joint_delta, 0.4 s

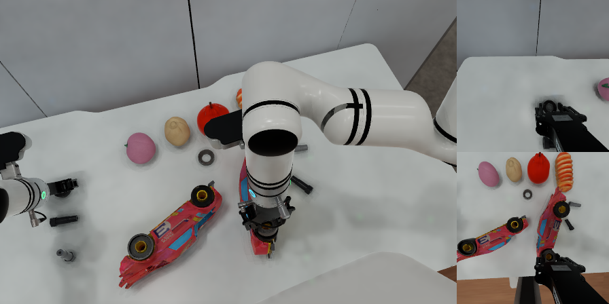R joints 72 102 -130 -81 71 98 71, 270 -65 125, -9 -5 -99, 0 -100 5, 37. L joints -42 -89 136 44 -69 -35 -21, 493 326 20, 44 0 -90, 0 -100 0, 49. Camera 122 48 748, 43 -12 -89, -28 -96 0

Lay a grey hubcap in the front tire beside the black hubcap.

R470495460369429493596463 L500500500500500500500501
